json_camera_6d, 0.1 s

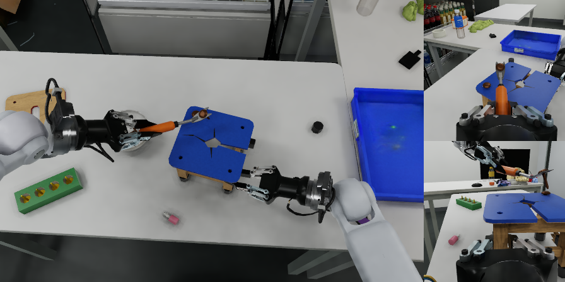R 45 91 862, -93 -13 34, 28 -86 44, 24. L -129 -26 807, 78 -5 62, 37 84 -40, 21. Camera 896, 0 -45 -89
{"right": {"position": [0.045, 0.091, 0.862], "rotation": [-0.231, -0.500, -0.835, 0.277, -0.856, 0.436], "gripper": 0.024}, "left": {"position": [-0.129, -0.026, 0.807], "rotation": [0.500, -0.545, -0.673, 0.368, 0.837, -0.405], "gripper": 0.021}}

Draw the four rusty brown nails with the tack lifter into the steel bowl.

{"right": {"position": [0.043, 0.093, 0.862], "rotation": [-0.233, -0.501, -0.833, 0.273, -0.856, 0.439], "gripper": 0.000}, "left": {"position": [-0.151, -0.028, 0.807], "rotation": [0.506, -0.549, -0.665, 0.381, 0.834, -0.399], "gripper": 0.000}}
